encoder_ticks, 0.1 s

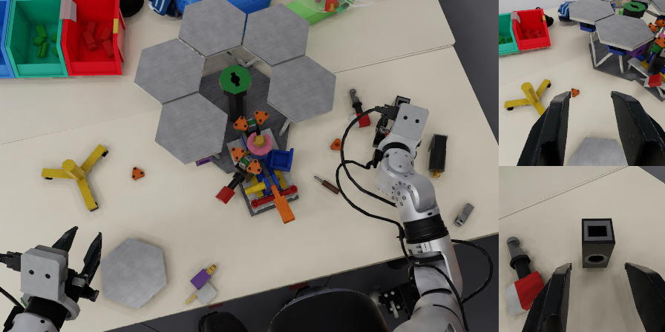R joints -31 -32 -2 9 54 39 -45, 389 -285 49, 75 -42 -52, -50 -87 -2, 41. L joints 39 76 70 -20 -80 41 -35, 252 265 234, 83 -41 -38, -44 -90 0, 32. Camera 83 70 929, 30 -7 -95, -22 -98 0
1700,1685,2028,2153,2668,2492,1538,41,2496,2915,2842,1816,1139,2519,1654,32

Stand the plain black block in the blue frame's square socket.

1687,1684,2036,2192,2652,2472,1562,40,2496,2915,2842,1816,1139,2519,1654,31
